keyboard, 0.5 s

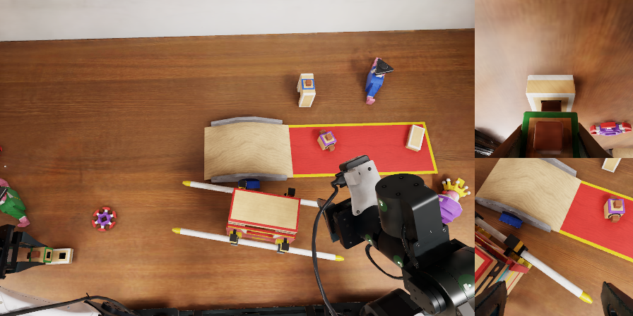R 182 588 154, -28 75 60, 91 0 42, 65. L -420 750 69, 54 84 1, -5 2 100, 31. Camera 793, 0 93 36, 100 0 0

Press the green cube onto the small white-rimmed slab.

L> f2 x31
